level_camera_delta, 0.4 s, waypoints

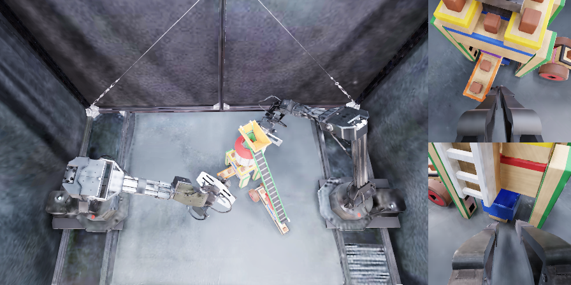R 138 1004 386, -52 41 -75, -82 0 57, 19. L 31 976 260, 37 83 42, 75 0 -66, 0. Camera 1056, -2 92 40, 100 2 0

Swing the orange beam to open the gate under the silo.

R500500500501501500501 L480502526500522500501
